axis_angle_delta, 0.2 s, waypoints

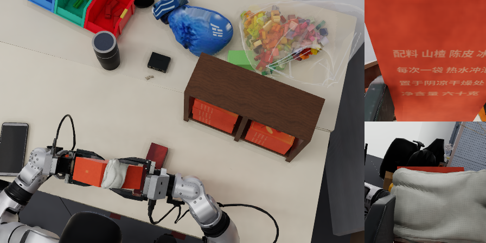R 196 18 323, -13 99 11, 95 9 29, 55. L 205 77 236, 3 -93 37, -96 -14 -26, 49. Camera 42 -174 1392, 28 8 -96, 30 -95 0

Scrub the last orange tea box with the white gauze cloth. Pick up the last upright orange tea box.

right position: -0.3 0.2 -0.3; rotation: -0.77 0.52 0.38 1.6; gripper: 1.6
left position: 0.0 0.0 0.0; rotation: -0.13 0.80 0.59 0.3; gripper: 0.6
